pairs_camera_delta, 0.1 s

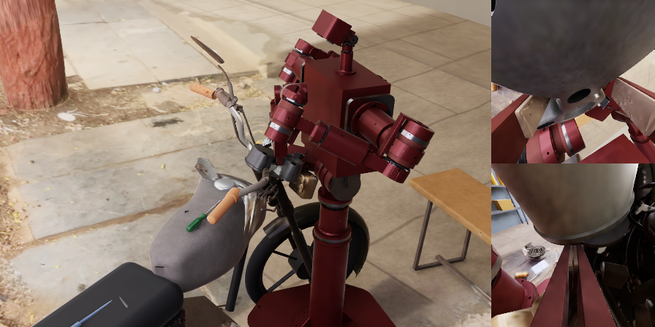R 166 44 2216, -48 62 -63, -87 -23 43, 0. L 115 -30 2123, 6 66 74, -10 -74 67, 64. Camera 1980, 0 -88 -47

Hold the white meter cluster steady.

R: position x=+0 y=+0 z=+0 | L: position x=+0 y=-4 z=+0 rotation rx=+0.6 ry=+0.0 rz=+0.1 grip=-1
